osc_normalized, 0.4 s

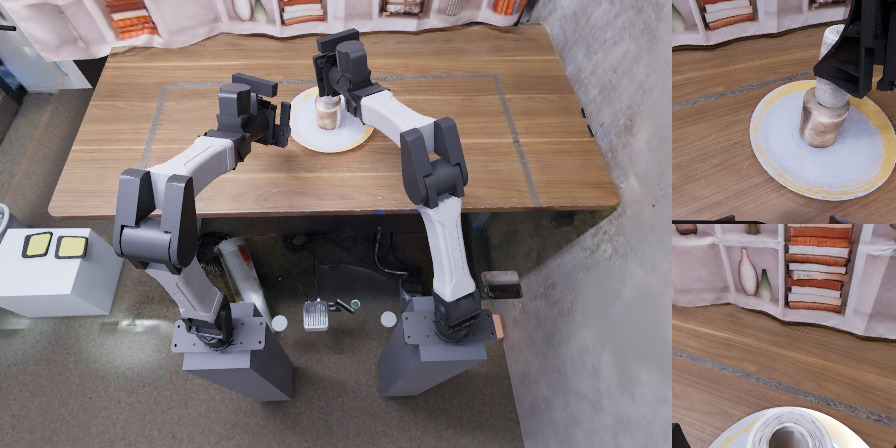R 611 -4 146, 88 37 -31, 38 -92 0, 48. L 462 130 131, 81 -35 -47, -39 -92 1, 72. Camera -200 0 852, 48 -1 -88, -3 -100 0

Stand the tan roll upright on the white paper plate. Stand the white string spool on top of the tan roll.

[0.003, 0.002, -0.058, -0.017, 0.023, 0.000, 0.85, 0.000, 0.000, 0.000, 0.000, 0.000, 0.000, -1.00]
